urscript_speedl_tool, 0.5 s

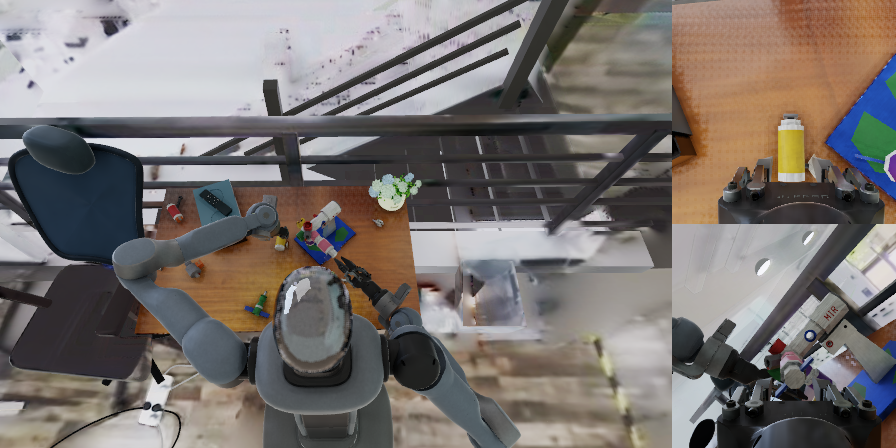R 12 1206 521, -70 0 72, 48 75 46, 44. L -214 1302 655, 2 96 27, 99 0 -10, 44. Camera 1370, 0 88 48, 100 0 0

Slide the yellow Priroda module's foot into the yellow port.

speedl(in_tool([0.000, 0.000, 0.000, 0.00, 0.00, 0.00]), a=5) # right
rq_move(144) # right
speedl(in_tool([0.003, 0.000, 0.018, 0.00, -0.02, -0.02]), a=5) # left
rq_move(142) # left
